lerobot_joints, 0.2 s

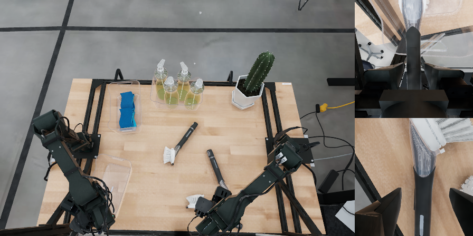R joints 41 128 103 -63 4 65, -280 -123 69, 2 6 -100, 91 -40 -1, 48. L joints -55 94 68 -55 35 53, -318 363 134, -43 41 -81, -42 -88 -22, 39. Camera -291 27 1039, 40 0 -92, 2 -100 1
{"right_j1.pos": 41.0, "right_j2.pos": 128.1, "right_j3.pos": 103.1, "right_j4.pos": -63.4, "right_j5.pos": 4.0, "right_j6.pos": 65.0, "right_grip.pos": 60, "left_j1.pos": -55.2, "left_j2.pos": 94.2, "left_j3.pos": 68.0, "left_j4.pos": -54.7, "left_j5.pos": 35.1, "left_j6.pos": 52.6, "left_grip.pos": 49}

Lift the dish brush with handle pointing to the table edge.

{"right_j1.pos": 40.4, "right_j2.pos": 130.6, "right_j3.pos": 99.3, "right_j4.pos": -57.1, "right_j5.pos": 4.0, "right_j6.pos": 64.7, "right_grip.pos": 60, "left_j1.pos": -55.1, "left_j2.pos": 94.1, "left_j3.pos": 68.2, "left_j4.pos": -54.9, "left_j5.pos": 35.1, "left_j6.pos": 52.6, "left_grip.pos": 53}
